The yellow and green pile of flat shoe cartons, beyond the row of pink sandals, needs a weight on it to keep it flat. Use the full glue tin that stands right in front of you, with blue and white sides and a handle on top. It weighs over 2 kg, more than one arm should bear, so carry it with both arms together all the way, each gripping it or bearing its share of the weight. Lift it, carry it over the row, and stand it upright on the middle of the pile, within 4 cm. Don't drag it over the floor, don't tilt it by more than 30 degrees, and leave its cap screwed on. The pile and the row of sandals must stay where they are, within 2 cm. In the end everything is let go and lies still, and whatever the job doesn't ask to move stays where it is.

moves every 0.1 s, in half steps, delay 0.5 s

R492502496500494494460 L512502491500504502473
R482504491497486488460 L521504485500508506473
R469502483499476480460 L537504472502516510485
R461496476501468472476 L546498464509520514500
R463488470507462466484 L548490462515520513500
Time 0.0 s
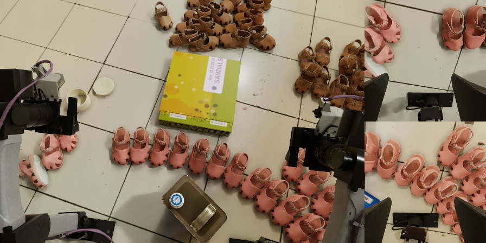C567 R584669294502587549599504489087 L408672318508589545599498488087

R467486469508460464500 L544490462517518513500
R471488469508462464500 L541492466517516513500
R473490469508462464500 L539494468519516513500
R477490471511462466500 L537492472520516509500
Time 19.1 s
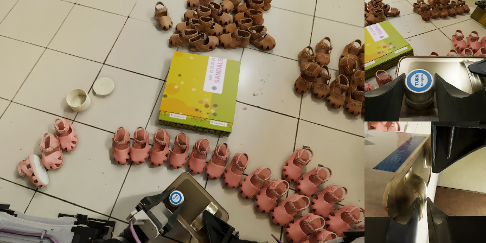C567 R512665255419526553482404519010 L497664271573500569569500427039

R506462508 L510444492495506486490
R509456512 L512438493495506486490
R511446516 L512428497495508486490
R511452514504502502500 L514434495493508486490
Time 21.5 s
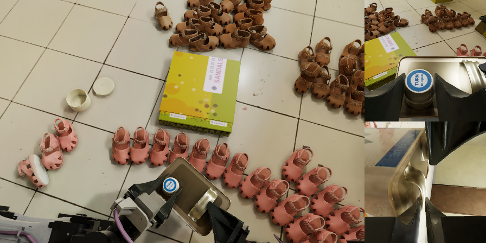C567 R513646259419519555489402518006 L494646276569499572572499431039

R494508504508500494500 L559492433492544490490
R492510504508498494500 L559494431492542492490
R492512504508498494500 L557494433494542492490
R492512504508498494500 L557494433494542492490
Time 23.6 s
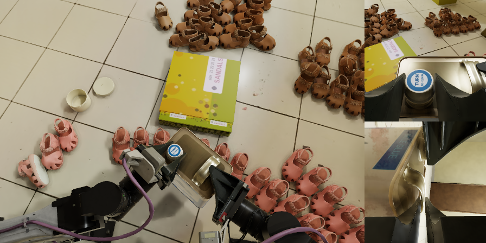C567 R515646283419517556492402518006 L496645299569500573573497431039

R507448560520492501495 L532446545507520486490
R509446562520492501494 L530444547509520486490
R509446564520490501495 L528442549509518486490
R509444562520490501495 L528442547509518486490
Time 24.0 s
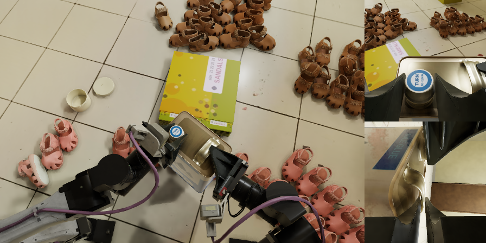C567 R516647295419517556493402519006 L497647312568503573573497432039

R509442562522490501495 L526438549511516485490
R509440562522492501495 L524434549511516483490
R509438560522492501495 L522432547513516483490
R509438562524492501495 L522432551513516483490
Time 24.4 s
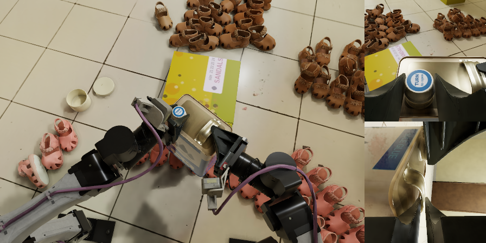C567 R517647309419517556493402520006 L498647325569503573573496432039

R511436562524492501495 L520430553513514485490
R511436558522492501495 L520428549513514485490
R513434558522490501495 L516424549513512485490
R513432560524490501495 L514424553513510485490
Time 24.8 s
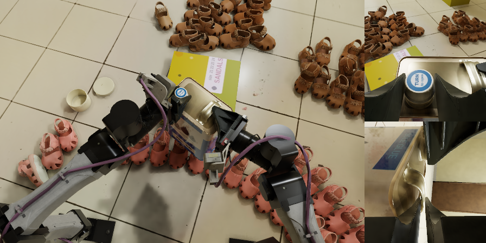C567 R519647323419517556493402520006 L499647339568503573573496432039

R513434558524492501495 L512422552513510485490
R515434559522492499495 L512424552515510485490
R515434559522492499495 L510424554513508485490
R514434551522492499495 L508424544513508485490
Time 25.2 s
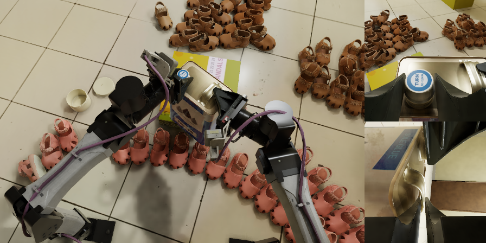C567 R520647336419516557493402519006 L501647353569502572572496431039

R514440551522492499495 L510426544513510485490
R516442553520492499495 L512430548513510485490
R516442541520492499495 L511430532513510485490
R514452541522492499495 L511440532513510485490
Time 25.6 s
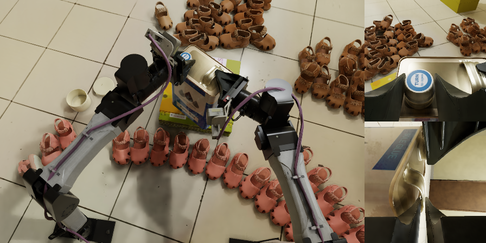C567 R522646351419515557494402517006 L503646367569501573573497431039

R514458543520490499495 L510444536511510485490
R514468543520490499495 L511454534513510485490
R514478537520490499495 L511464528513510485490
R511486520520490499495 L510472510511510485490
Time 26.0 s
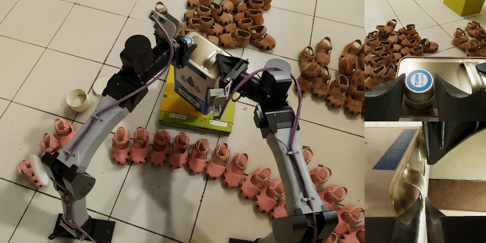C567 R524646363420515558493402516006 L504646380569499572572498431039

R510486508520490499495 L510470496513510485490
R508484492520490499495 L505466482513508485490
R505492484518490499495 L503476476509508488490
R503506482508490500495 L503496474500508494490
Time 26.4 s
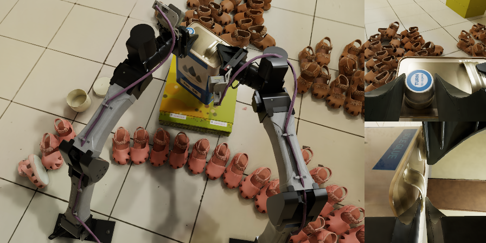C567 R525651374420515558493402516006 L505651391569499572572498431039

R499506480502488502495 L501498472494506496490
R499494482504488502495 L499488472496506496490
R499492482504490502495 L499486476498506498490
R499510486500490502495 L501506480492506500490
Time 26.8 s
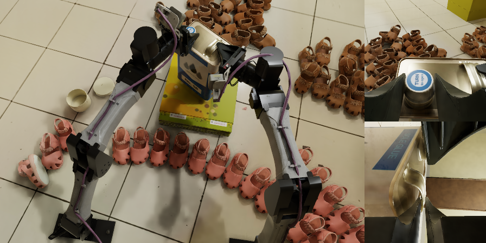C567 R526657379421513559493401513006 L507656395570494571572499430039

R499526488494490502495 L503528482488506503490
R502540490490492500495 L505544484486506505490
R502550492486492501495 L507560486482506507490
R502560494484492501495 L507570488480506507490
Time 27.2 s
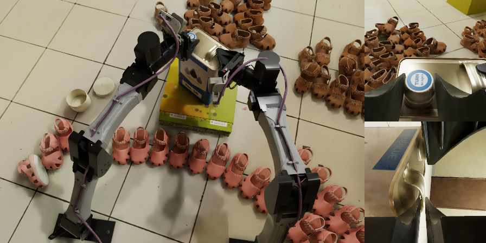C567 R526662379420516559493402517006 L507662396570498572571497430039

R502560494484492503495 L507572488480506507490
R502568494482492503495 L507580488478506509490
R502574496480492501495 L510588490476506509490
R502578496478492501495 L510594490474506509490
R502582496478492501495 L510598490474506511490
R502586496476492501495 L510604492472506511490
R502592498476494501495 L510610492472506511490
R502596498474494501495 L510616492471506513490
R502596498474494501495 L510616492471506513490
R502596498474492501495 L510614492470506511490
R500596496474492501495 L510616492470506511490
R500594498474492501495 L512616491471506513490
R502596498474494501495 L512616491471506513490
R502594498474494501495 L510616492470506511490
R502596498474494501495 L510616492470506511490
R502594498474492501495 L510616492471506513490
R500596496474492501495 L512616491471506513490
R500594496474492503495 L512616491471506513490
R502594498474494501495 L510614492470506511490
R502596498474494501495 L510614492470506511490
R502596498474494501495 L510616492471506513490
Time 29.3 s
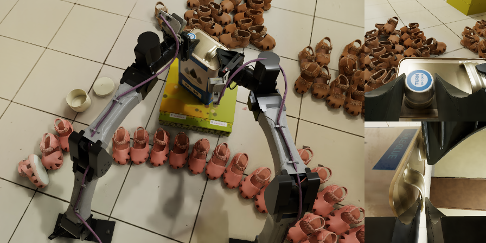C567 R526663379420515558494402517006 L507663396570498571571497430039

R500596498474492501495 L510616492471506513490
R500596496474492501495 L510616492471506513490
R500594498474492501495 L510616492471506513490
R502594498474492501495 L512614491470506511490
R502594498474492503495 L510614494470506511490
R502594498474494503495 L510610496472506511490
R502594498472494503495 L512610495472506511490
R502594498472494503495 L512610495472506511490
R502594498472494503495 L512610495472506511490
R502594498474494503495 L512610495472506511490
R502594498474494503495 L512610495472506511490
R502594498472494503495 L512608497474506511490
R502594500472496503495 L512602499476506509490
R504594500472496505495 L512602499476506509490
R504594500470496505495 L514602499476506509490
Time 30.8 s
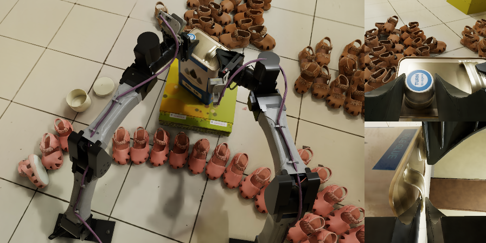C567 R526663379420515558493402516006 L507663395570498571571497430039

R506582502472496505515 L510572502484506505528
R508570504474496505515 L506540504490506500528
R508564506474496505512 L502528506494504500524
R518568495474496505500 L494494508504498500500
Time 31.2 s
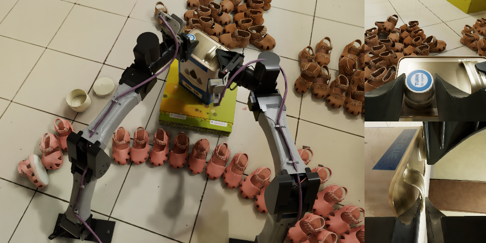C567 R526663379419516557492402516006 L507663395570499571571496430039

R529562483476496505500 L490476506506494500500
R545558468478496505500 L482460501508492500500
R558552453478496505500 L476446493508492500500
R565530441482496505500 L463434482510490500500
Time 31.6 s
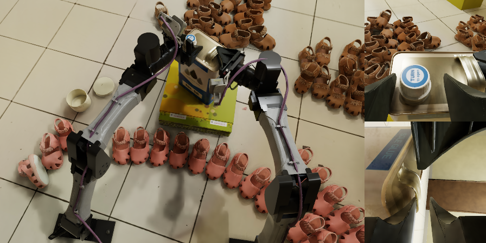C567 R526661379419515557492401515019 L508665393574501568567492427066

R547506432486490505500 L455430474510490500500
R525502437490488504500 L459442478510492502500
R514496443490486504500 L465460482508492502500
R508504452488486503500 L470494491502492504500
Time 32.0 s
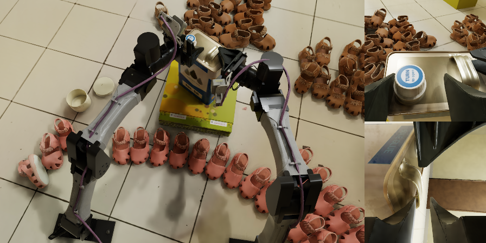C567 R532662377421516559493402516019 L509664391575502566566491426066

R510510458486486503500 L470522501498490506500
R510504462490488502500 L472526509498490506500
R508496464492488504500 L471520513502490506500
R505492466494488504500 L471508513504488504500
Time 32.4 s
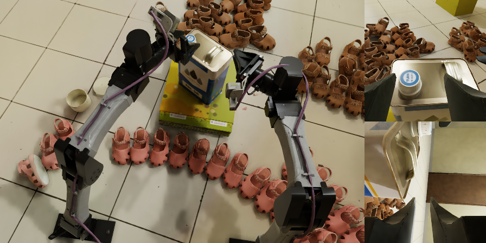C567 R539656371422514561493401513020 L504650385575497566566493425066

R501494468492488504500 L470504511504488504500
R501494470492488504500 L472504511504488504500
R501492470492488504500 L475508513504488504500
R503490470492488504500 L473512515504488504500
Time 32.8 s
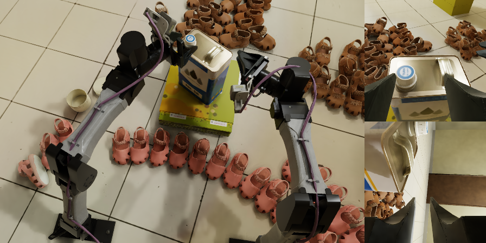C567 R541654369421515560493401515020 L502652382575499566565491425066

R501492470494490504500 L475514517504488506500
R499498472494490504500 L477514519502488506500
R497504472492490504500 L479512521504488506500
R497510476490490504500 L479514521504490506500
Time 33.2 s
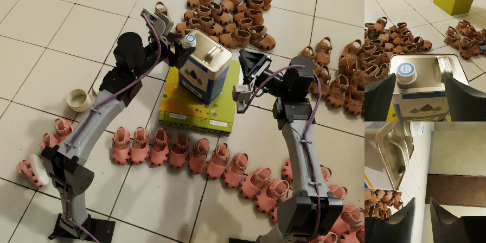C567 R542652368421515559493401515020 L501650380575499566565492425066

R497512478490490504500 L479514521502490506500
R497512478490490504500 L479514521502488506500
R499514478490490504500 L481514521504488504500
R497512478490490504500 L481514521504488504500
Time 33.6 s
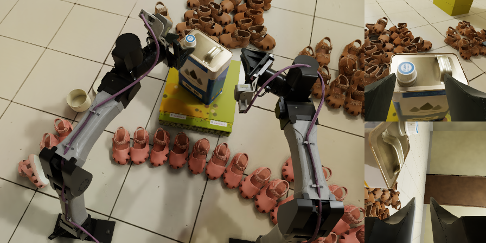C567 R543650367421514560493401513020 L500650380575498566566492425066

R497514478490490504500 L481514521502488506500
R499512478490490504500 L481514521502488506500
R497514478490490504500 L481512521504488506500
R497512478490490504500 L481510521504488504500
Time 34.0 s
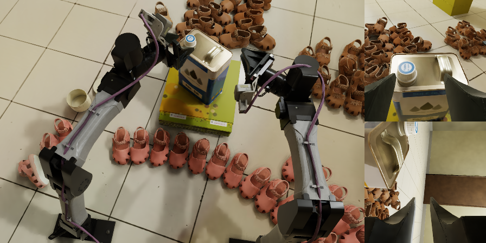C567 R543649367421514560493401513020 L500650380575499566565492425066

R499514478490490504500 L481510521504488504500
R499512478490490504500 L481510521504488504500
R497514478490490504500 L481510521504488504500
R497512478490490504500 L481510521504488504500
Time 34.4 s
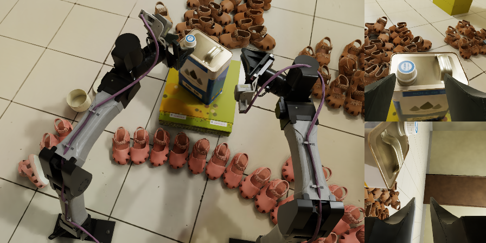C567 R543649367421514560493401513020 L500651380575499566565492425066

R497514478490490504500 L483510519502490504500
R497512478490490504500 L487508517502490504500
R497514478490490504500 L490506510502494504500
R497512478490490504500 L494506508502496504500
R497514478490490504500 L496506506
R497514478490490504500 L496506506
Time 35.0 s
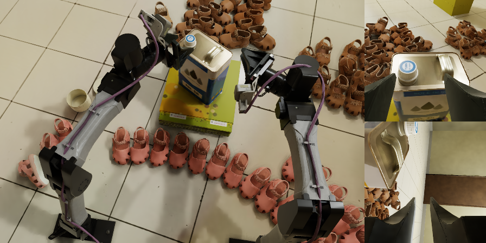C567 R543649367421514560493401513020 L499651381574499567567492426066

R499514478490490504500 L496506506
R497514478490490504500 L496506506
R497514478490490504500 L496506506
R497514478490490504500 L498506504
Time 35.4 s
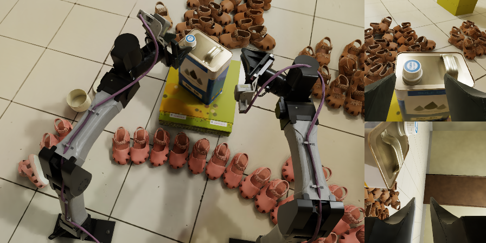C567 R543649367421514560493401513020 L498651381574499568567493427066

R497514478490490504500 L498506504
R497514478490490504500 L500506502
R497514480490490502500 L500506502
R497514484492492502500 L500506502
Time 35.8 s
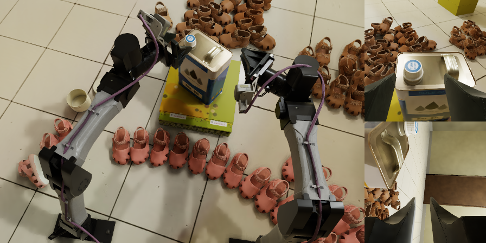C567 R543649367421514560493401513020 L498651382573499568568494427066

R498512492496494502500 L502506502
R498512496 L502506502
R500512498 L502504502
R500514498 L502506502
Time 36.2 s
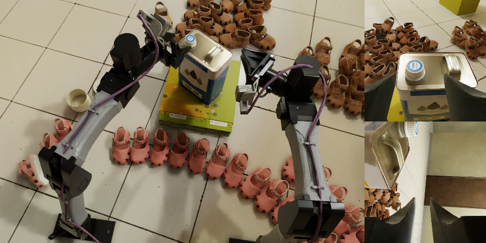C567 R543649365419514557493401515020 L498651382573499569568494427066

R500514498 L502506502
R500514498 L502506502
R500514498 L502506502
R500514498 L502506502
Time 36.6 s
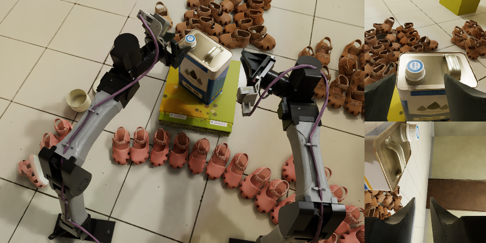C567 R542649364418514556494401516020 L498651382573499569569494427066

R500516500 L502504502
R502516500 L502504502
R502516500 L502504502
R502518500 L502504502
R500516500 L502504502
R500516500 L502504502
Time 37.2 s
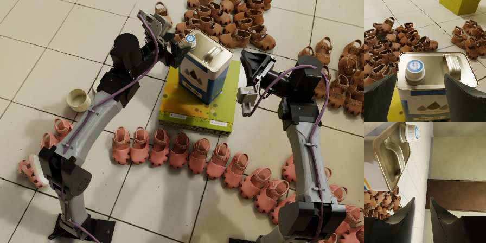C567 R542649364418514555494401515020 L498651382573499569569494427066

R500516500 L502504502
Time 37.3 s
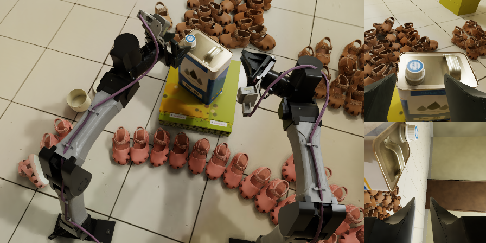C567 R542649364418514555494401515020 L498651382573499569569494427066

done
